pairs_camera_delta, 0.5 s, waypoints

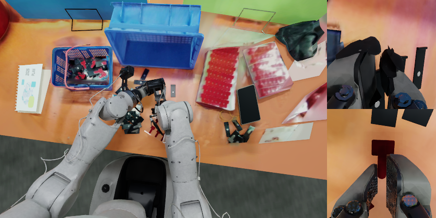R -15 -8 831, -21 -12 97, 96 -23 18, 7. L -44 -104 861, 58 -44 69, 68 -21 -70, 0. Camera 845, 0 -17 -99

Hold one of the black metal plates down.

R: position x=-1 y=-16 z=+3 rotation rx=+0.6 ry=-2.3 rz=-5.7 grip=-6 | L: position x=+0 y=+0 z=+0 rotation rx=-0.5 ry=-0.3 rz=-0.2
